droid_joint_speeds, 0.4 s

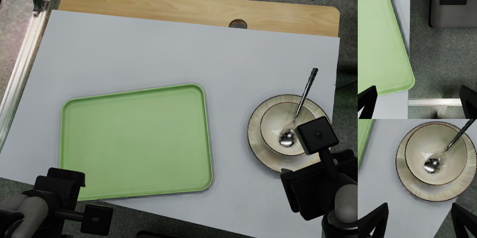R joints -35 75 -45 -123 73 43 7, 433 -225 165, 44 25 -86, 49 -87 0, 67. L joints -54 73 -75 -142 -7 58 -58, 296 177 160, -2 0 -100, -100 0 2, 89. Camera 349 -105 717, 25 19 -95, 16 -98 -15

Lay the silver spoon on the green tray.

[-0.09, -0.14, -0.23, 0.32, 0.59, -0.67, 0.47, 0.35, 0.00, 0.00, 0.00, 0.00, 0.00, 0.00, 0.00, 0.01]
